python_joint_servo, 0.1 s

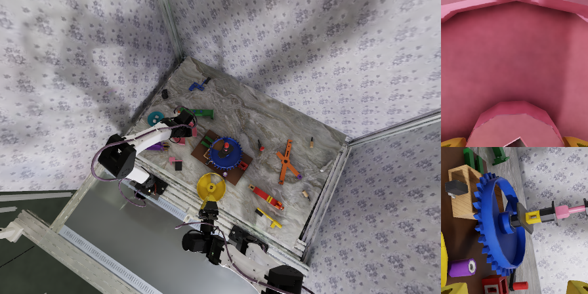R joints 104 71 28 -2 73 -30, 95 -29 155, 87 44 -21, 31 -17 94, 49. L joints -10 98 56 -37 -10 -41, 323 287 20, 21 15 -97, 57 -82 0, 46. Camera 168 -44 942, 20 11 -97, 50 -87 0
right.servo_j([1.820, 1.237, 0.494, -0.027, 1.269, -0.530])
right.gripper.move(0.049)
left.servo_j([-0.168, 1.707, 0.970, -0.641, -0.170, -0.722])
left.gripper.move(0.046)

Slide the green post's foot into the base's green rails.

left.servo_j([-0.170, 1.697, 0.976, -0.658, -0.170, -0.724])
left.gripper.move(0.001)
